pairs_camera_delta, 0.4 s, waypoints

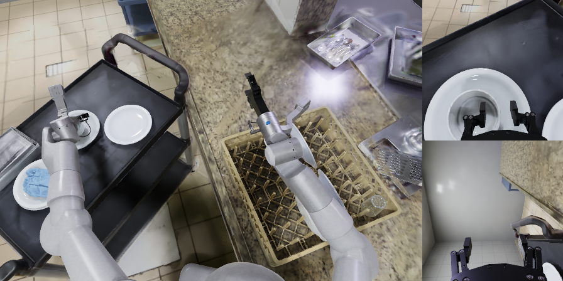R 120 -175 852, -28 -81 52, 10 52 85, 71. L -546 -92 1099, -31 -25 92, 91 -37 21, 37. Camera 1041, 0 -49 -87

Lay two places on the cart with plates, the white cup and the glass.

R: position x=+0 y=+0 z=+0 rotation rx=-0.1 ry=+0.1 rz=+0.0 | L: position x=-1 y=-32 z=-56 rotation rx=+0.6 ry=+0.2 rz=+0.1 grip=+33
